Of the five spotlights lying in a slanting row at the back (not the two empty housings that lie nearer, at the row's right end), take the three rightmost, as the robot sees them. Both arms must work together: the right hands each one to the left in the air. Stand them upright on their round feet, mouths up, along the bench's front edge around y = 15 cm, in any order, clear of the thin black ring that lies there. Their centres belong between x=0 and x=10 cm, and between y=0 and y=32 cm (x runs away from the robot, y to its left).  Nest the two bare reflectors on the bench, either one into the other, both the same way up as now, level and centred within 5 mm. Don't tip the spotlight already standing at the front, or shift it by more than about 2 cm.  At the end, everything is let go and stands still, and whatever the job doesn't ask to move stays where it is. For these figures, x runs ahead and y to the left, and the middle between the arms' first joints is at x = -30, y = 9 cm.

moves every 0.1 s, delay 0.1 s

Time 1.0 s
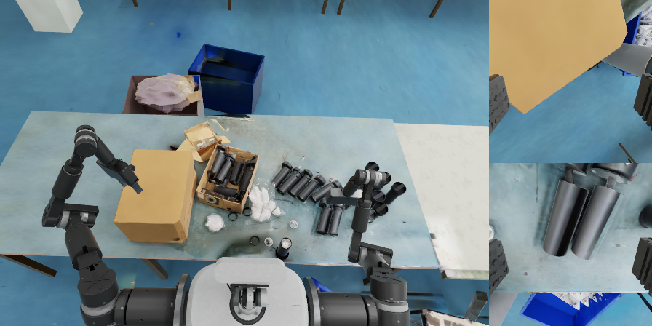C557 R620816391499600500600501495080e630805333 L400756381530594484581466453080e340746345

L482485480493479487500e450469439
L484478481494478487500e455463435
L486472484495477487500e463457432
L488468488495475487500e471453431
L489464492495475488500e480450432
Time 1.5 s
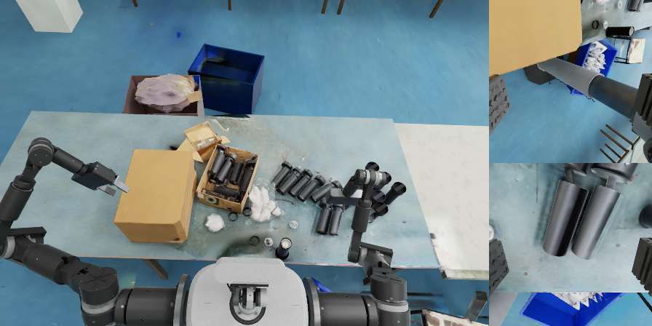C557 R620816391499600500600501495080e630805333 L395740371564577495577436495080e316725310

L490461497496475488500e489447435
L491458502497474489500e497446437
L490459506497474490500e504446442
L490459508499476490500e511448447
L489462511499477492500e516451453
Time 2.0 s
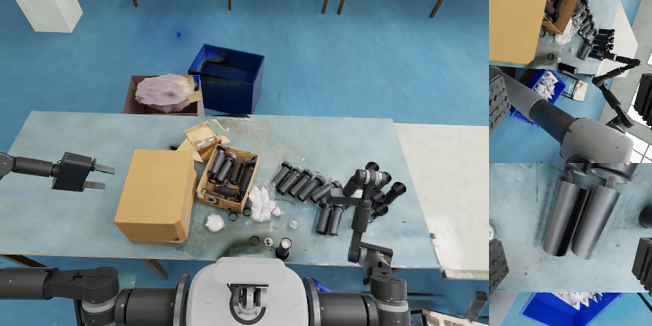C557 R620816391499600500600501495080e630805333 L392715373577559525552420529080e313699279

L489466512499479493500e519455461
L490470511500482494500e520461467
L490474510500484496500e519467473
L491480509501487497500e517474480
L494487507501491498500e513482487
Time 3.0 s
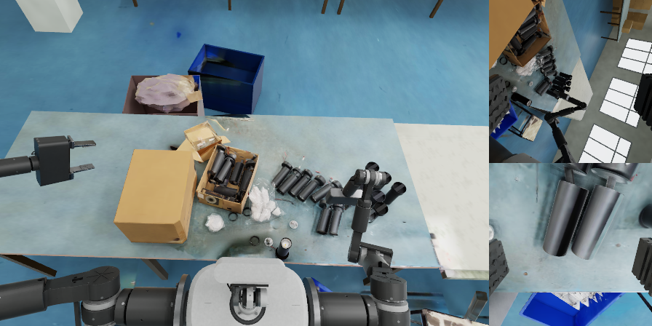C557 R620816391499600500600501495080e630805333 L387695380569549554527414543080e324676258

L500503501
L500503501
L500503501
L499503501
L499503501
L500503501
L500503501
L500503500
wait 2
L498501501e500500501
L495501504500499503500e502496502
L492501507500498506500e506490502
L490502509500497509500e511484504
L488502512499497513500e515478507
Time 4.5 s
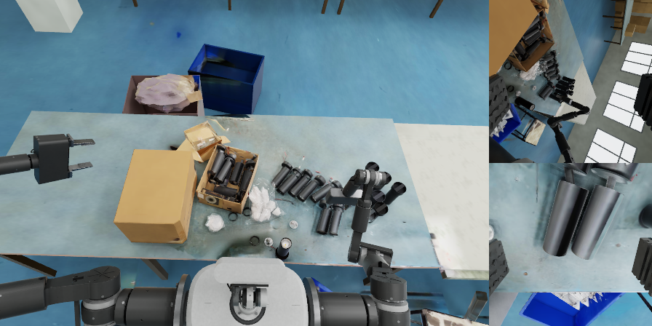C557 R620816391499600500600501495080e630805333 L384695382564554556533416543080e327672260

L488501514499497516500e518473512
L490501518499497518500e522470516
L495500522498499520500e526467523
L502501526497501522500e530466531
L511503530497503524500e534466539
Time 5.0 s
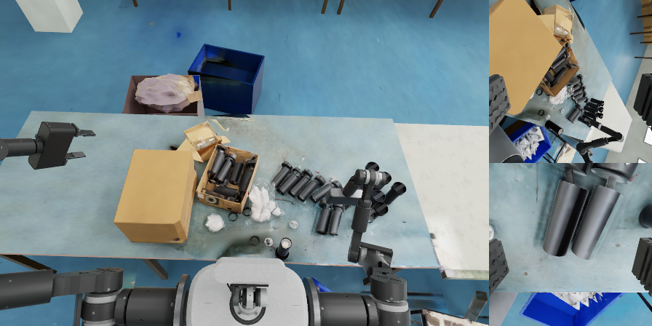C557 R620816391499600500600501495080e630805333 L381694393540572557559433545080e340657270

L523507533497506525500e537469546
L536511537497509525500e540473554
L549519539496511524500e542479562
L563527539495514523500e544487568
L577537537495518521500e546495573
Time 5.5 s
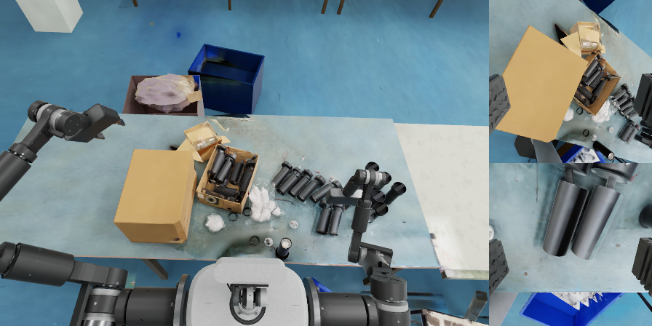C557 R620816391499600500600501495080e630805333 L399698410515585551587464535080e358646293

L589547531494520518500e547505576
L598556522493522514500e547515577
L605564512493524511500e547525575
L607568500492524507500e546534572
L608569486491524504500e545542567
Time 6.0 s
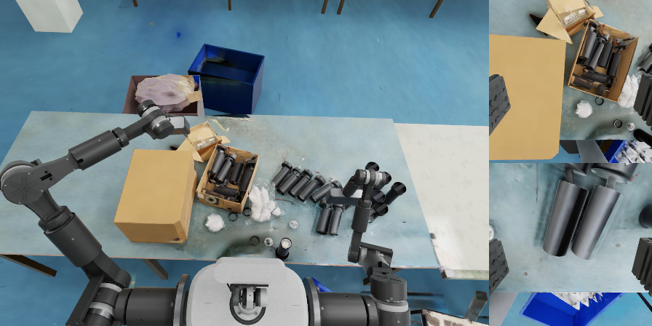C557 R620816391499600500600501495080e630805333 L449723420508591540600492499080e383652330

L606567474491523500500e543549561
L601562464490522497500e541553554
L592554458490520495500e539555546
L584546453490517494500e536554538
L573537452490515493500e533552530
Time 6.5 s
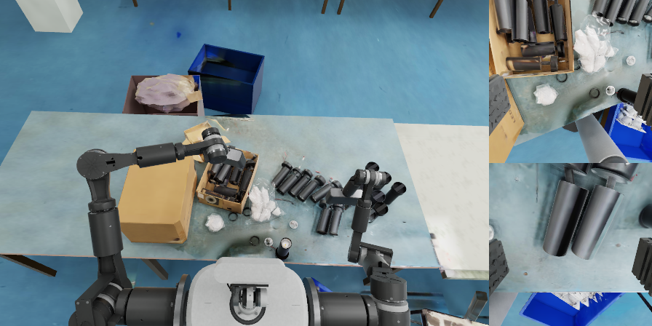C557 R620816391499600500600501495080e630805333 L501752403523595520591486461080e404676358

L561529455490512493500e528548523
L550521460491509493500e524542517
L539514467493508494500e518534512
L526509476495506496500e513525508
L515506486497503497500e507515504
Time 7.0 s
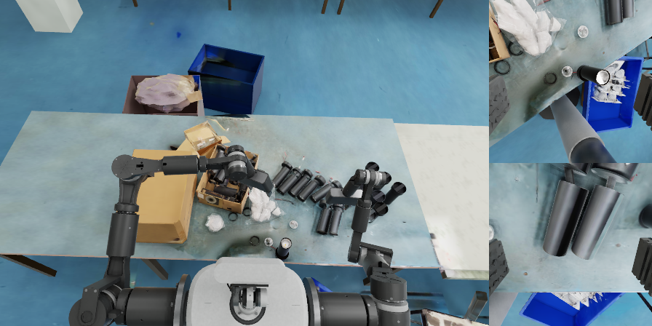C557 R620816391499600500600501495080e630805333 L527763383536593500580470448080e417697368

L506503494e503506502
hold
hold
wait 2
R501501505500502500500e499499502
R503504517500509501500e496496506
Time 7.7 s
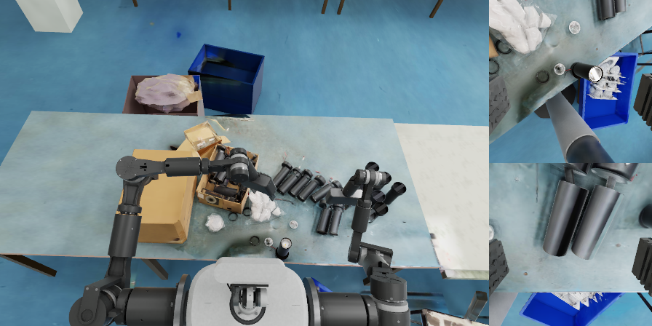C557 R620816392499600500600501495080e629805333 L530764380537593498579468447080e418700369

R505508531500517502500e493492512
R506511543500523502500e490488517
R507515549500528502500e488484520
R507519550499529501500e487482522
R506523547498529501500e486480522
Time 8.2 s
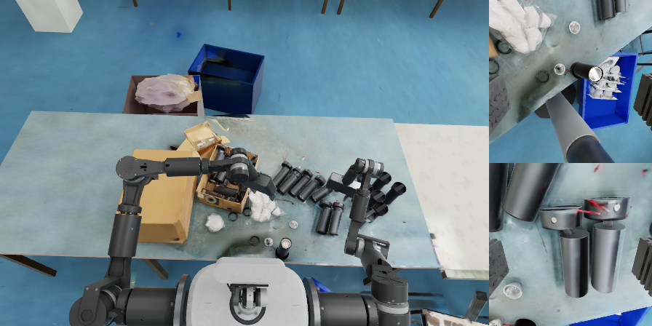C557 R624823412497600502589503454080e625799340 L530764380537593498579468447080e418700369

R503523543499527500500e486480521
R501522536499523499500e487480519
R499520527498519499500e489482516
R497515519498514500500e491486512
R497508511499508500500e494491507
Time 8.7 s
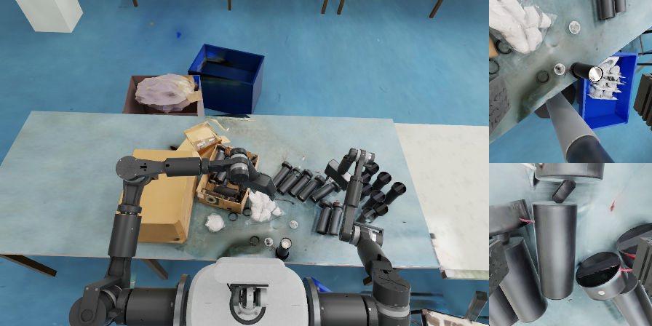C557 R627836433500600500557500418080e619790350 L530764380537593498579468447080e418700369

R498503504e498497502
hold
hold
hold
hold
R499505499502499501478
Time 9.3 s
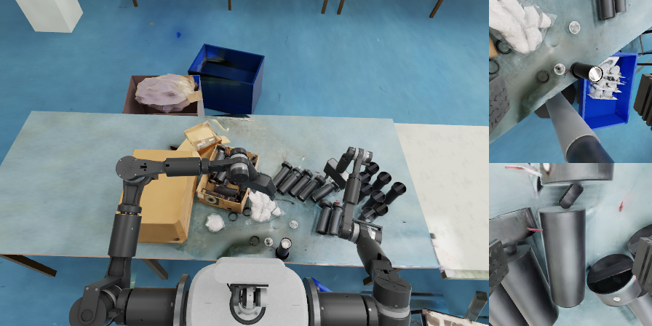C557 R626837433500600499555500417080e618788351 L530764380537593498579468447080e418700369

R498511499504499503478
R498515498504499503493
R499516497504499503500
R500510498503499502500
R499510498503499502500
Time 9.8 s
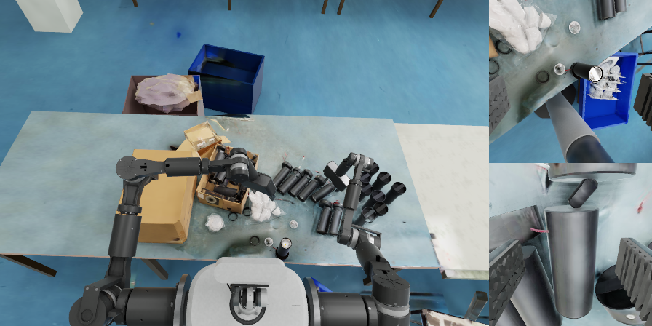C557 R625842434495600507557509418058e618794347 L530764380537593498579468447080e418700369

R498513498504499503500
R498516497504499503500
R498515497504499503500
R499510497
R500511499
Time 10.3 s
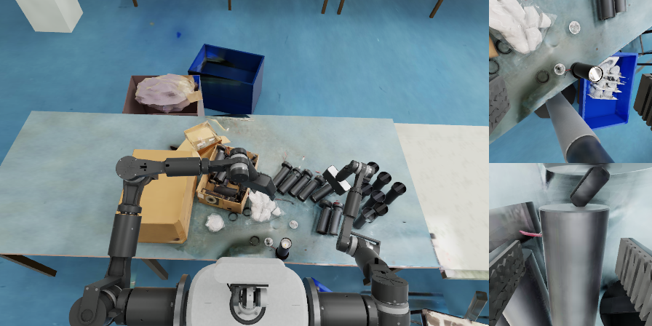C557 R624848433490598514557517420058e618800342 L530764380537593498579468447080e418700369

R499513501
R498514501
R498514501
R498514501
R499509500
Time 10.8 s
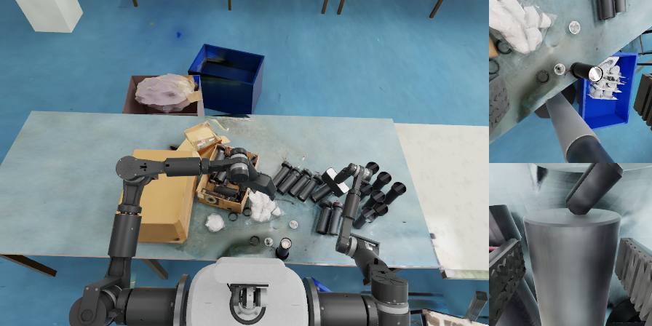C557 R624854435490598515557518420058e618800341 L530764380537593498579468447080e418700369

R499504500
R499503500
R499501500500500500460
R500500500500500500460
R500500500500500500460
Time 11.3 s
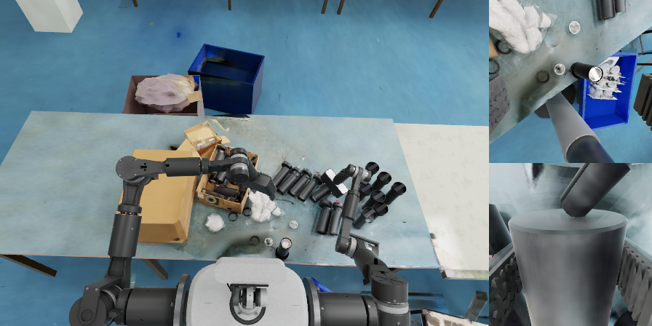C557 R624856435490598515557518420052e617801341 L530764380537593498579468447080e418700369

R500500500500500500460
R500500500500500500460
R501495500
R500489500
R500486500
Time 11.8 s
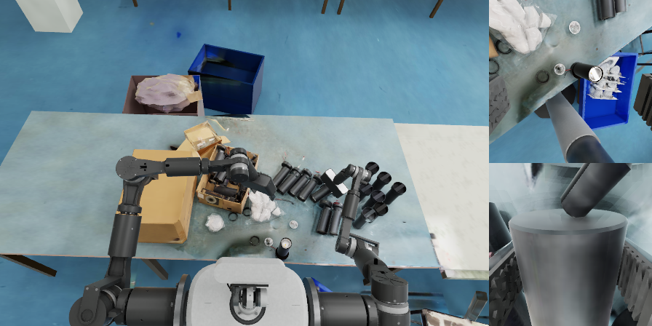C557 R624855434490598514557518420052e617801341 L530764380537593498579468447080e418700369

R500486500
R500485501
R500485501
R501489501
R501489501
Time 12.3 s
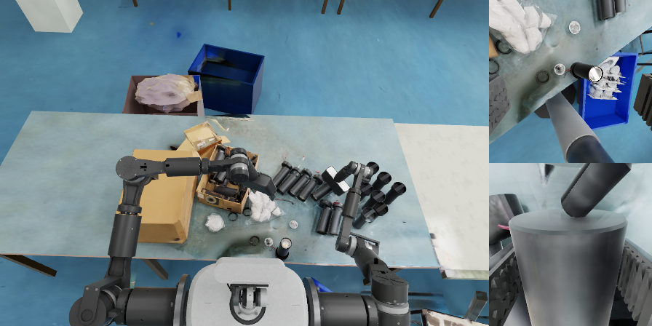C557 R623849434489598514557518420052e618800342 L530764380537593498579468447080e418700369

R500487501
R500485501
R500487501
R501494501
hold
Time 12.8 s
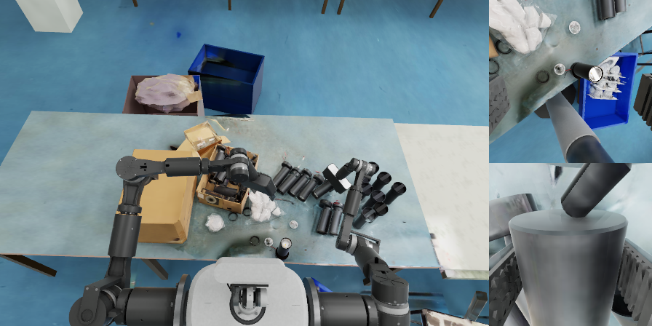C557 R623843434489598514557518420052e617798343 L530764380537593498579468447080e418700369

hold
hold
R487495499500501504490e495500500
R452482493500503512490e479503499
R413463483499505521490e459505496
R387445470497506529490e443505493
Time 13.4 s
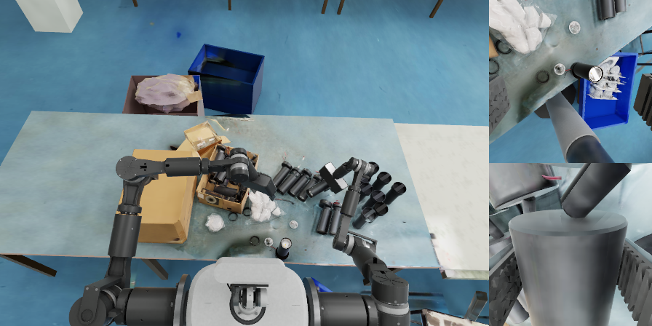C557 R610836432478596514551524417052e611798343 L530764380537593498579468447080e418700369

R379430456495505533490e433502489
R388421443493503533490e430498486
R407421436491501530490e432494484
R430429438491500525490e440490484
R453445449493499518490e453490486
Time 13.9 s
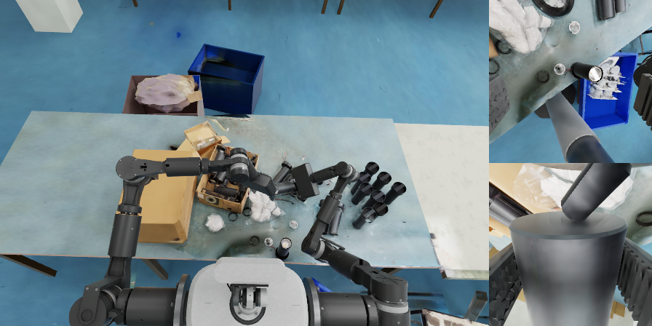C557 R554797405430571507526535410052e580798338 L530764380537593498579468447080e418700369

R474468468497499511490e471493491
R490488489499500504490e488497496
R498498498
hold
hold
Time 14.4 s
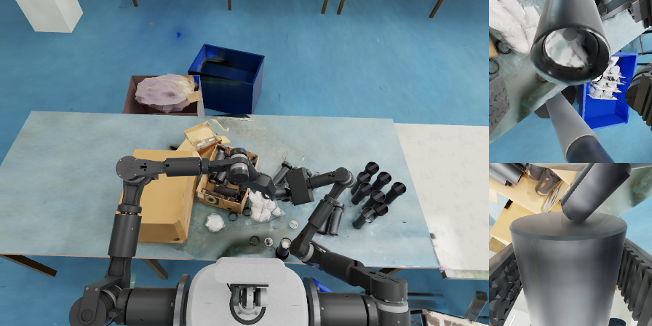C557 R545785394421561503523534409052e569796335 L530764380537593498579468447080e419700369

hold
L503504503500500500488
L506508506500500500488
Re515509500 L508510506
Re520511500 L508510506
R502503500 L508510506
L508510506
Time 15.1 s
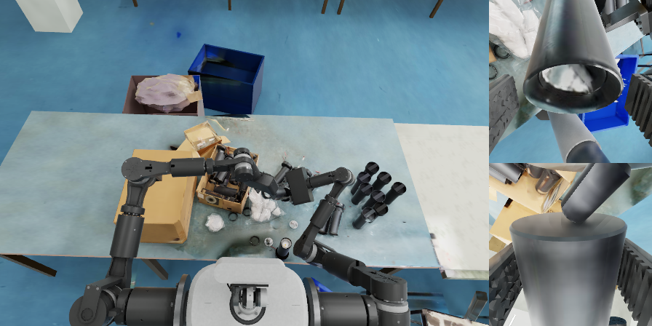C557 R544785394420560503523534409052e573798335 L533768383537593498579467448068e422703369

Re516508500 L508510505
Re521510500 L506508504
R503503500 L504505502
L503503501
L501502501500500500460
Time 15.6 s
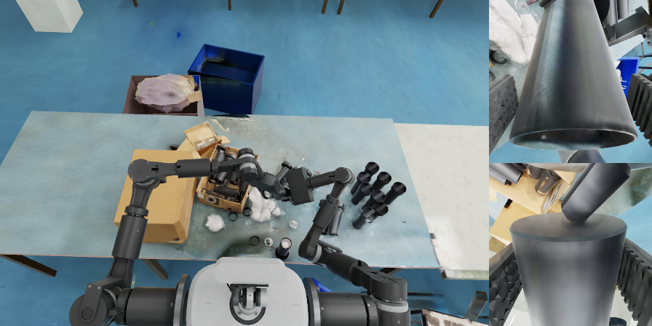C557 R544785394421561503523534409052e579800335 L536772385537593498579467448068e425705369

Re509504500 L500501500500500500460
Re509504500 L500500500500500500460
L501500500500500500460
L500500500500500500460
R500500500500500500517
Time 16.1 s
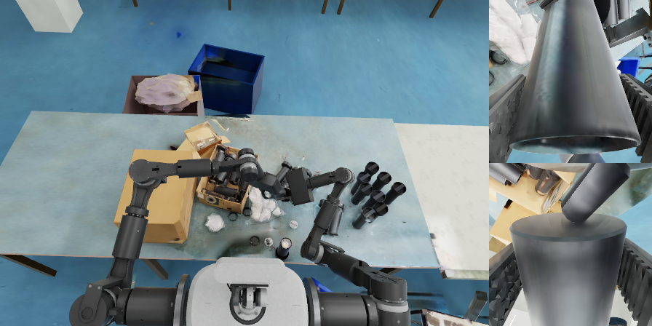C557 R544785394420561503522533408052e581801335 L536772386537593498579468448051e426705369

R500500499500500500517
R500500500500500500512
hold
hold
hold
R502495498500500500512 L498496498
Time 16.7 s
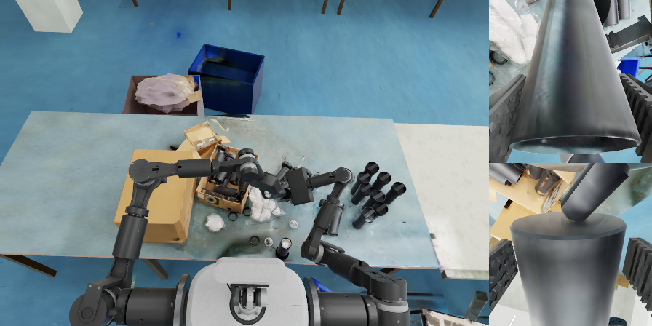C557 R544785394420561503522533408068e581801335 L536772386537593498579468448051e426705369

R504489497500500500512 L495493496
R505487497e513499507 L494491496
R506487498e517500507 L494490497
R507492499 L495493497
R505490498 L495493497
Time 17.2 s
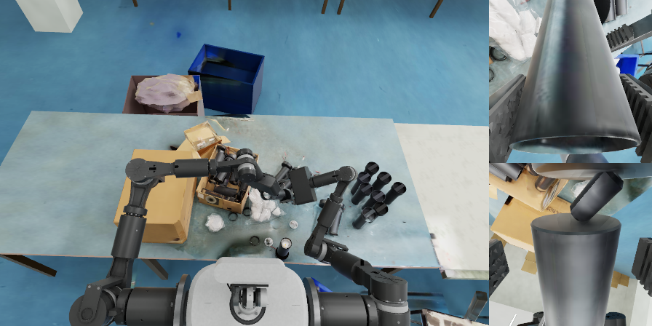C557 R547780392420561502523533408080e586800337 L535769383537593497578467447051e423703369

R505488497 L494491497
R505487498e512497507 L494490497
R505487498e515498507 L494490496
R506492498 L495493497
R503495500 L498496499
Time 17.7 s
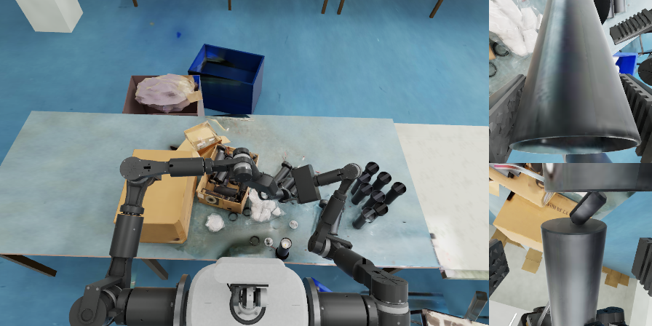C557 R549774390420561502523533408080e589799340 L532765381537593497578467447051e421701369

hold
hold
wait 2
L481520499496498505490e494507503
L433566493487495518490e478527508
L383607477476492530490e462549512
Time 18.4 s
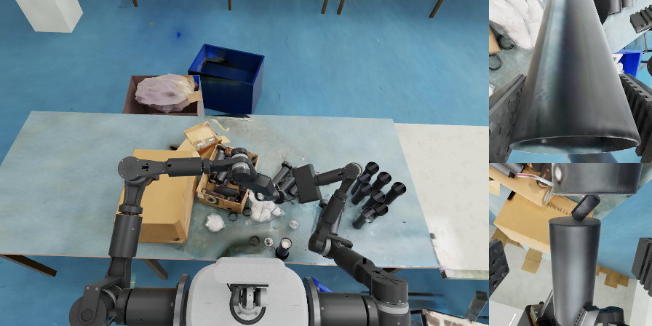C557 R549774390420561502523533408080e589798341 L523772380530595494582471450051e418703370

L423570482483494519490e473535507
L416564468481496520490e470538504
L386575445474497528490e462549502
L412555453479497521490e468541499
L466521479492499508490e486517499
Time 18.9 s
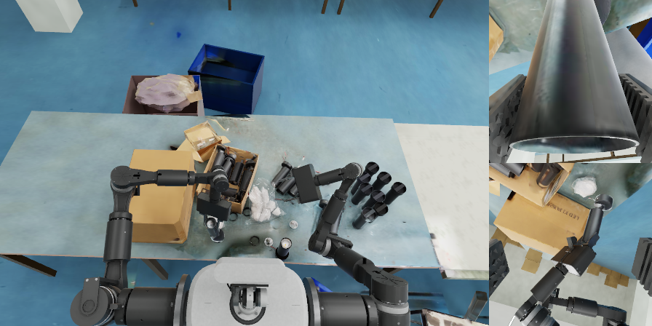C557 R549774390420561502523533408080e589798341 L470812363485589457593498464051e402724373

L494504496
hold
hold
hold
R501503503501500500500e503502499
R504510512504500499500e510504499
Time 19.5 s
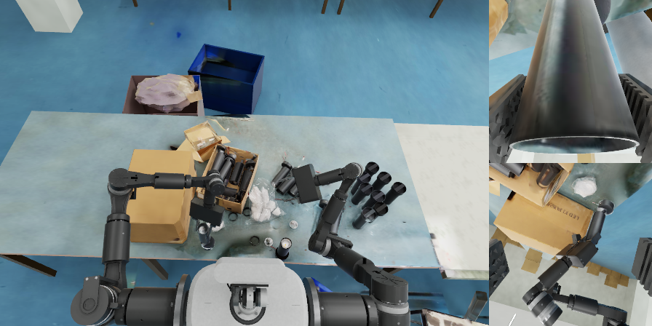C557 R550774391420561503523534409080e590798341 L465815360482587454593500464051e399728373

R509520523507499497500e520506499
R516530532508499494500e529507499
R523541539510499492500e537509497
R531550544512499490500e543509495
R541559545512499487500e547508493
